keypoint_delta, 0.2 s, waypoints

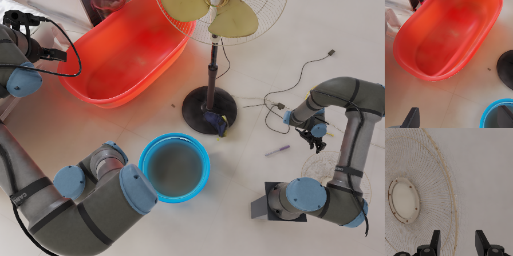R 783 1439 500, 24 85 -47, -37 53 76, 44. L -464 660 551, 2 87 50, 100 1 -6, 88. Camera 1544, 1 91 41, 100 -1 0

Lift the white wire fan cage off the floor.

R504514493497502504499497497
